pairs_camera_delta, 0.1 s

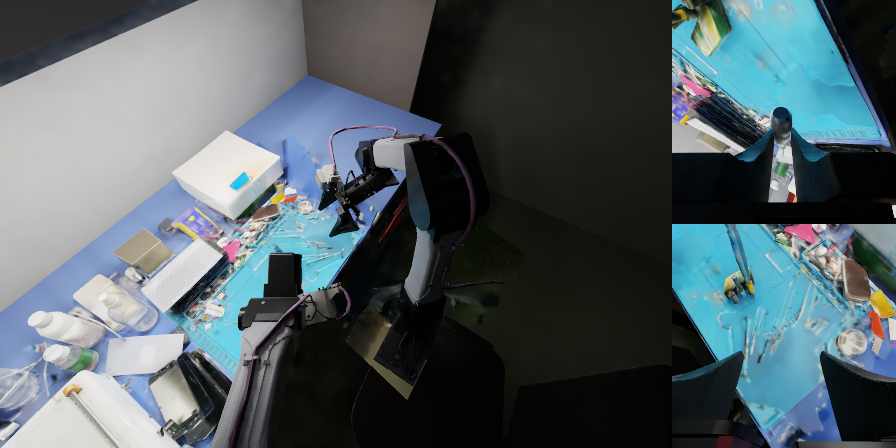R -24 -11 749, -83 50 23, -33 -79 52, 86. L -156 198 624, -21 24 95, 25 95 -19, 18. Camera 703, 0 -55 -83

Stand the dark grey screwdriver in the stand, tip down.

R: position x=+0 y=+0 z=+0 grip=+1 | L: position x=+7 y=-27 z=-16 rotation rx=+11.6 ry=-4.6 rz=-9.5 grip=-18
